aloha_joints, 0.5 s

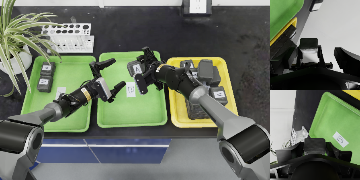R joints 30 111 -84 19 20 -110, 462 -12 185, 62 46 -64, -53 -36 -77, 53. L joints -11 109 -49 45 -57 28, 431 85 184, 67 -73 -10, 50 35 79, 84. Camera -25 6 896, 48 1 -88, 2 -100 -1
[-0.184, 1.903, -0.850, 0.794, -0.991, 0.480, 0.98, 0.519, 1.942, -1.472, 0.326, 0.352, -1.919, 0.62]

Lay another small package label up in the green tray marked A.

[-0.206, 1.966, -0.890, 0.748, -1.067, 0.545, 1.00, 0.539, 1.957, -1.512, 0.314, 0.305, -1.946, 0.14]
